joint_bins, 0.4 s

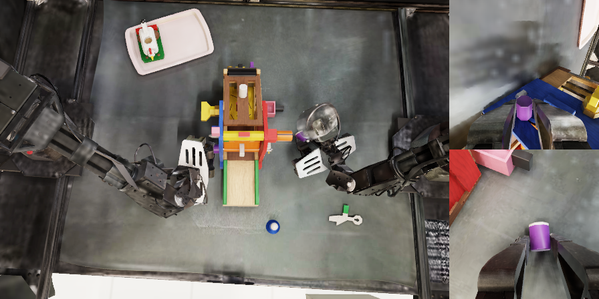R joints 25 13 50 -70 50 143, 30 -154 17, 63 35 -69, 49 -87 0, 19. L joints -25 21 22 51 67 126, -21 73 55, 68 -22 -70, 72 3 70, 19. Camera -225 26 863, 25 2 -97, 5 -100 0

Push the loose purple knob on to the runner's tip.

143 92 141 146 145 89 1 128 128 128 128 128 128 0
